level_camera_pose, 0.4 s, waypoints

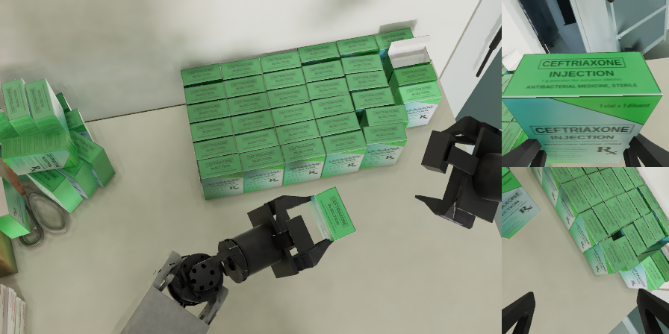R 246 772 329, -49 76 44, 33 -30 89, 83. L 102 859 288, 84 25 48, 41 29 -87, 59. Camera 1002, 0 92 39, 100 0 0
R561693332451576544533470589083 L526715322584525548541529413059

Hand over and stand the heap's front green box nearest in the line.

R559686320444576533499460592084 L544709325593525528517538409056
